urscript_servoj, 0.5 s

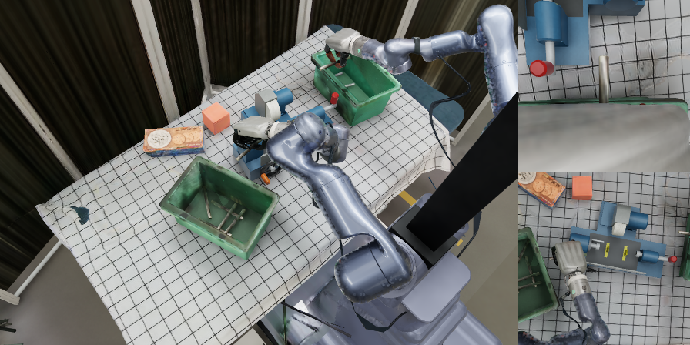R joints 59 -59 35 -88 27 49 -93, 554 -314 215, 8 17 -98, 98 -18 5, 8, tips -10 98 110, -28 109 139, -27 72 89, -41 85 76, -54 84 63. L joints -109 -85 -11 -86 -48 79 66, 483 89 180, 2 -2 -100, 100 10 2, 9, tips -1 102 105, 17 116 133, 22 85 85, 38 88 75, 62 88 84. Camera -26 490 1081, 41 -34 -85, -63 -77 0
servoj([1.0319, -1.0372, 0.6093, -1.5361, 0.4713, 0.8597, -1.6264]) # right
rq_move(234) # right
set_thumb([-0.010, 0.098, 0.110]) # right
set_index([-0.028, 0.109, 0.139]) # right
set_middle([-0.027, 0.072, 0.089]) # right
set_ring([-0.041, 0.085, 0.076]) # right
set_little([-0.054, 0.084, 0.063]) # right
servoj([-1.9074, -1.4862, -0.1864, -1.5067, -0.8332, 1.3751, 1.1453]) # left
rq_move(233) # left
set_thumb([-0.001, 0.102, 0.105]) # left
set_index([0.017, 0.116, 0.133]) # left
set_middle([0.022, 0.085, 0.085]) # left
set_ring([0.038, 0.088, 0.075]) # left
set_little([0.062, 0.088, 0.084]) # left

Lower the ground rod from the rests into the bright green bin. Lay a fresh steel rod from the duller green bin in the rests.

servoj([0.9464, -1.0129, 0.5607, -1.3200, 0.5375, 0.5622, -1.7402]) # right
rq_move(255) # right
servoj([-1.9923, -1.6211, -0.1892, -1.3679, -0.7749, 1.3846, 1.1512]) # left
rq_move(255) # left
